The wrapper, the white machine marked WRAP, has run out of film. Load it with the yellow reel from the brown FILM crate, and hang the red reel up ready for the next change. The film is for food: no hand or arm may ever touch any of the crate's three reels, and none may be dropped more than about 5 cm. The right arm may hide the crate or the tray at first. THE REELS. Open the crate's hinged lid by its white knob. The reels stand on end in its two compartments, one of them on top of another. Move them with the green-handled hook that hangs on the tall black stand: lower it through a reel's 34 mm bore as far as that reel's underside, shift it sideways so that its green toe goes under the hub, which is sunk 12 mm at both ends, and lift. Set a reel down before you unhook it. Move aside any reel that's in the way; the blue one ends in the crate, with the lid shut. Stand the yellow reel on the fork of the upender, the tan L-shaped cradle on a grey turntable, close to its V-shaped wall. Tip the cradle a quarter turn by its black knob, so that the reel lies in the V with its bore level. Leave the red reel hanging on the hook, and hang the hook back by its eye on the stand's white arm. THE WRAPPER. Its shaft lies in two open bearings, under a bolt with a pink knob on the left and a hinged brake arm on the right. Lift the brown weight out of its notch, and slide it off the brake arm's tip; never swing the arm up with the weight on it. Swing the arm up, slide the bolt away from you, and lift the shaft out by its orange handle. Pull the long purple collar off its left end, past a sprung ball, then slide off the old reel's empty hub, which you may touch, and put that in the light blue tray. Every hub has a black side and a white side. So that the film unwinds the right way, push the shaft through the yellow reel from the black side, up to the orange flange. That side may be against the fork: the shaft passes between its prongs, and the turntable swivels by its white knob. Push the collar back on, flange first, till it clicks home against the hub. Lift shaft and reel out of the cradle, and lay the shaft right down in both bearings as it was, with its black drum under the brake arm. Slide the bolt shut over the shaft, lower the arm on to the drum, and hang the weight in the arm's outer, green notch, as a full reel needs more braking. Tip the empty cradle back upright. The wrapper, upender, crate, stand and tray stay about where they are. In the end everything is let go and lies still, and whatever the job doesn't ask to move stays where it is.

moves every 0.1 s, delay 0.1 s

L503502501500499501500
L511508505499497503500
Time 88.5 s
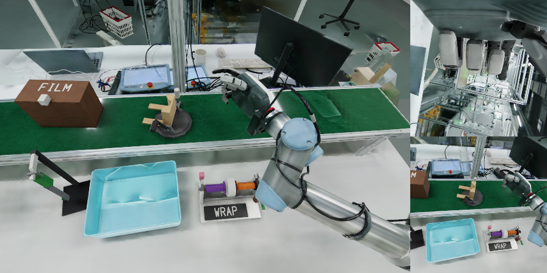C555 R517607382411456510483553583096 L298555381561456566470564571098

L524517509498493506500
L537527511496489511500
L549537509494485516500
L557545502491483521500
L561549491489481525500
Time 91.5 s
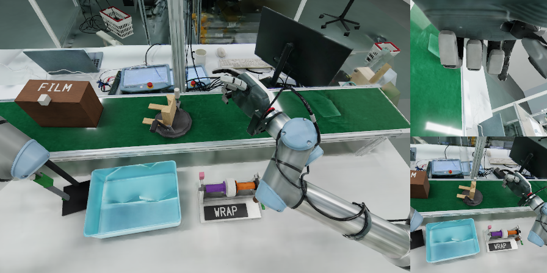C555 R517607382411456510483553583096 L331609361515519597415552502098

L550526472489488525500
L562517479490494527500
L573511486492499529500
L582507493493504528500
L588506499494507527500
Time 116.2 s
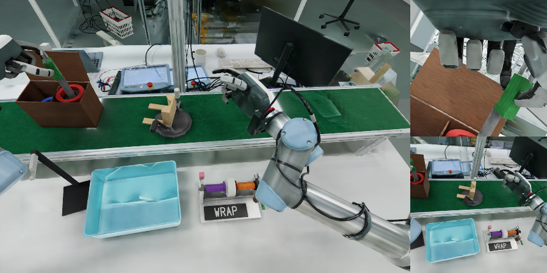C555 R517607382411456510483553583096 L391599377572550549444500583021

L497503504
L495502508
L493500511
L491498513
L493496510
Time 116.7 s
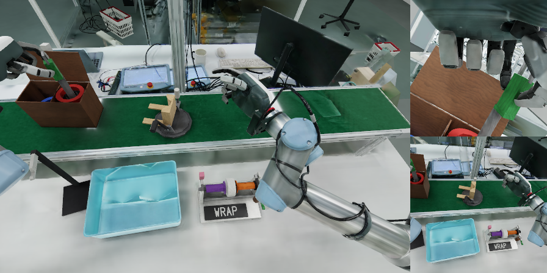C555 R517607382411456510483553583096 L390600379572550549444500583021

L495496507
L497494504
L498491503
L499486502
L499481501
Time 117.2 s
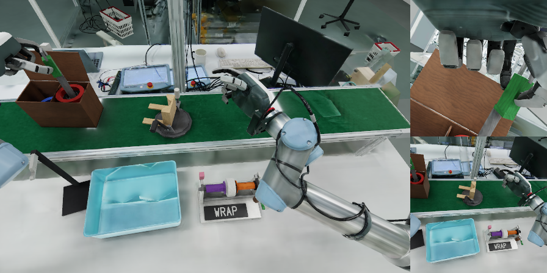C555 R517607382411456510483553583096 L389599381572550549444500583021

L499470501
L499461500
L500453500
L500448500
L500449500
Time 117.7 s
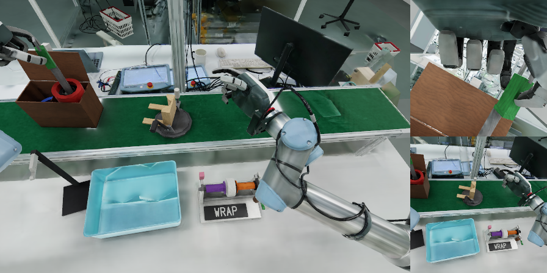C555 R517607382411456510483553583096 L388590381572550549444500583021

L500451500
L500463500
L499475500
L499486500
L499493500
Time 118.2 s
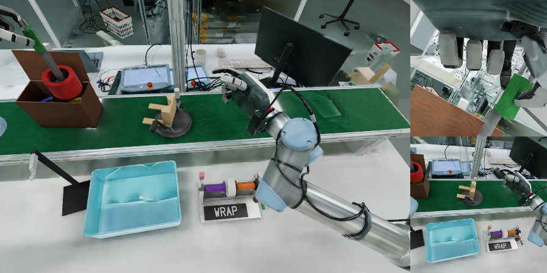C555 R517607382411456510483553583096 L389578381572550549444500583021

L499496500
L499498500
hold
hold
hold
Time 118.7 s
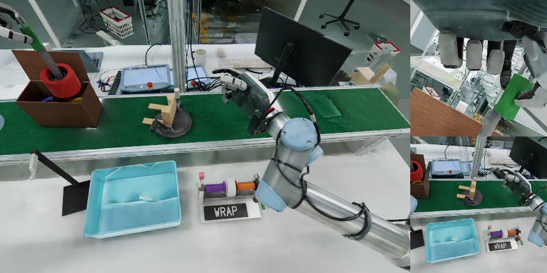C555 R517607382411456510483553583096 L388576381572550549444500583021

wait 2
L494500500
L488500500
L483500500
L479500500
L477501499
L481501499
L480501499
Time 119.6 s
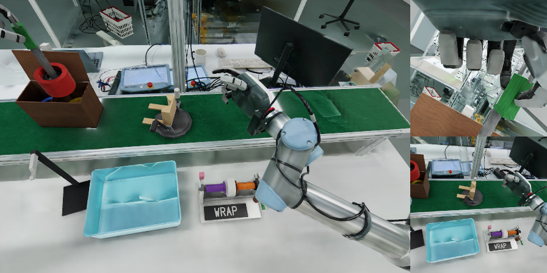C555 R517607382411456510483553583096 L384576381572550549444500583021

L479501499
L478500500
L476500500
L475500500
L480501499
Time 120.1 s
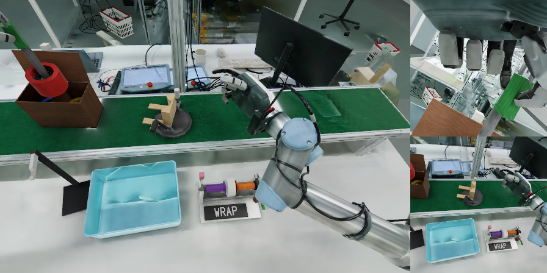C555 R517607382411456510483553583096 L377576381572550549444500583021

L480501499
L480501499
L478501499
L476500499
L475500499
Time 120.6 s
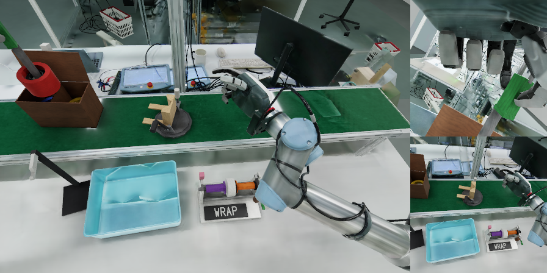C555 R517607382411456510483553583096 L371576381572550549444500583021

L480500500
L483502500
L485503500
L488506500
L490509499
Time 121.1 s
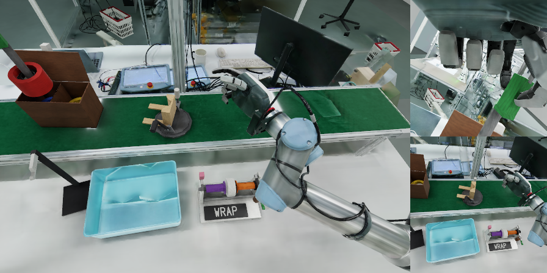C555 R517607382411456510483553583096 L365576380572550549444500583021

L493514499
L496519499
L498522500
L500525500
L500525500
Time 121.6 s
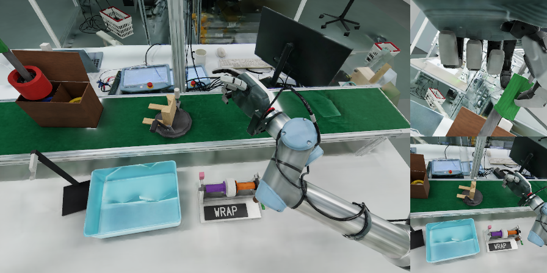C555 R517607382411456510483553583096 L363580380572550549444500583021

L501524500
L501524500
L501525500
L501525499
L501526499
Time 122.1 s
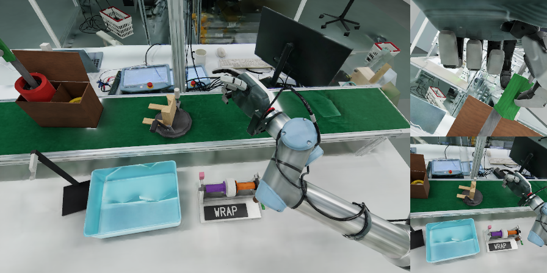C555 R517607382411456510483553583096 L363587380572550549444500583021

L501526499
L501525500
L500522500
L500520500
L500517500
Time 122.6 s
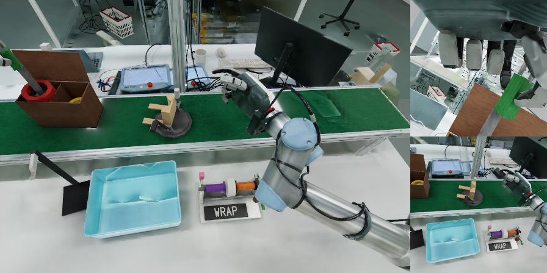C555 R517607382411456510483553583096 L363594380572550549444500583021

L500515500
L500514500
L500513500
L504510495
L508507490
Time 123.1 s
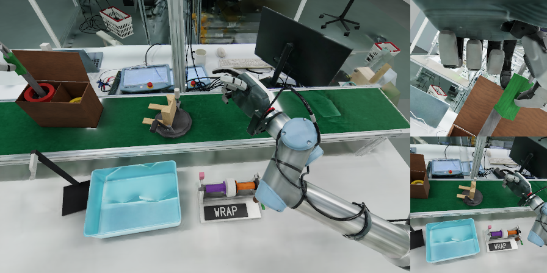C555 R517607382411456510483553583096 L363598380572550549444500583021

L508505489
L507495491
L505487494
L503470496
L502455498
